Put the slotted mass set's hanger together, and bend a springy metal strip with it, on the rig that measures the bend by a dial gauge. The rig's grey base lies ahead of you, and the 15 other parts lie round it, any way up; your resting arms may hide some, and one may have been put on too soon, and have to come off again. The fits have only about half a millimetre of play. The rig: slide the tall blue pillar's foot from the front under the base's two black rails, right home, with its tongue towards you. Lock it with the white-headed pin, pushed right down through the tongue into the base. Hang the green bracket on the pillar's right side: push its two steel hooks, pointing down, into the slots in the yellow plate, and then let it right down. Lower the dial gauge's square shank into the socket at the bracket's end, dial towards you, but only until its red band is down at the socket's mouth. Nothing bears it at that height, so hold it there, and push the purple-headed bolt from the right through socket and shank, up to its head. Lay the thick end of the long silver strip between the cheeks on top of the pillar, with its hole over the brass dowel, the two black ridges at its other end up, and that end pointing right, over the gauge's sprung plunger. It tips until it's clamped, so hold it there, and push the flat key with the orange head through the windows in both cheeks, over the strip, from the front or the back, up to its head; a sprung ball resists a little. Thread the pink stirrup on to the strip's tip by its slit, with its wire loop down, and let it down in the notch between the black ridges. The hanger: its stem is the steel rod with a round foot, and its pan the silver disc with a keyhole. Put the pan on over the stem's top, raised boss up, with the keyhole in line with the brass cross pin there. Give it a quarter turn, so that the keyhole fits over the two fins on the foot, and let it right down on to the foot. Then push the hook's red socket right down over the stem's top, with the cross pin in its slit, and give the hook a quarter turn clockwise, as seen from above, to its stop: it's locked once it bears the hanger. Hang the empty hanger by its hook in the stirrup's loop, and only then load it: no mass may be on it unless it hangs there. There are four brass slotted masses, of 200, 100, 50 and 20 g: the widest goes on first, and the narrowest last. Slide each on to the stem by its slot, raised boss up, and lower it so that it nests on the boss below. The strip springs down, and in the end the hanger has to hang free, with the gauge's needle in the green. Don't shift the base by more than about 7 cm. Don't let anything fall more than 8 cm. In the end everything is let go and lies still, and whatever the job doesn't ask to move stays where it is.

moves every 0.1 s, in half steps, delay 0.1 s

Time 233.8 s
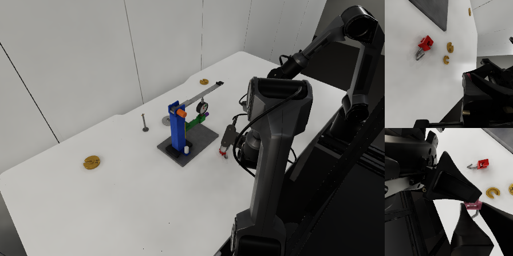C544 R556656391468581451472541587030 L550652392519555581534419547010

hold
hold
L500500500499500501490
L500500500499502501490
L500500500499500501494
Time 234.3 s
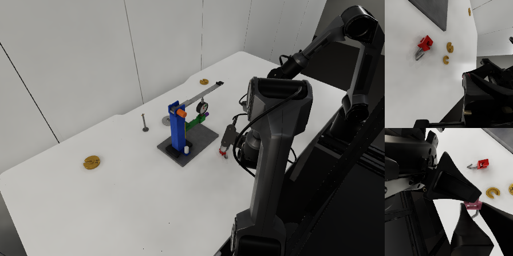C544 R556656391468581451472541587030 L551652392519555581535419547007

L500500500499500501494
L500500500499500501494
hold
R499500499500500500504
R500500500
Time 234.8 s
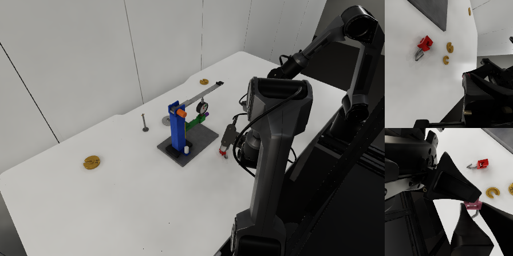C544 R556656391468581451472541587030 L551652392519556581535419547007

R501500499500500500508
hold
R500500500500500500514
R501498501
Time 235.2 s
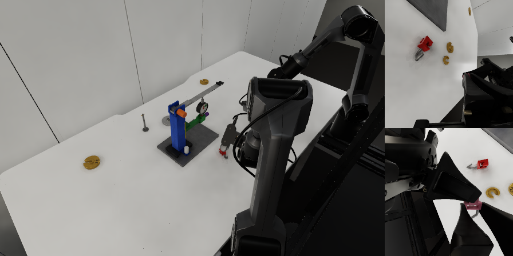C544 R556656391468581451472541587036 L550652392518556580536420548007

R501498501500500500496
R501500501500500500490 L500496503
L500496503
L500496503
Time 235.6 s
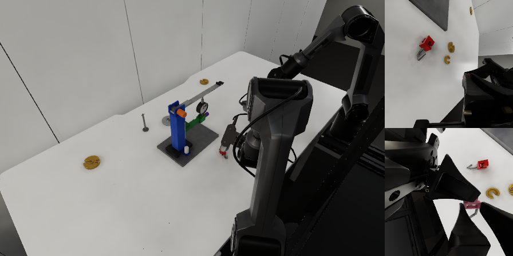C544 R556656391468581451472541587034 L550653392518557580536420549007

R501500501499500499506 L500496503
R501500501499500499506
R504490507
R507480513
